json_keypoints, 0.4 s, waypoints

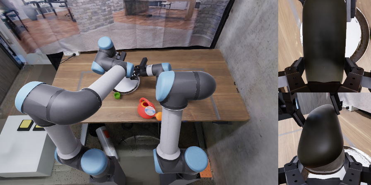R 594 89 172, 26 87 -43, 94 -33 -11, 62. L 617 167 213, 29 -10 -95, -90 32 -30, 64. Camera -173 30 1054, 56 -1 -83, -2 -100 -1
{"right": {"points": [563.2, -15.2, 222.8, 555.6, 102.4, 175.9, 632.5, 75.3, 167.1]}, "left": {"points": [582.7, 180.0, 327.4, 579.5, 181.1, 200.4, 654.5, 153.9, 225.8]}}

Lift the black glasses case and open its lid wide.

{"right": {"points": [567.9, -16.5, 217.3, 572.0, 97.0, 173.1, 610.0, 83.5, 161.9]}, "left": {"points": [522.1, 200.5, 308.4, 588.6, 176.8, 208.9, 617.4, 166.6, 240.1]}}
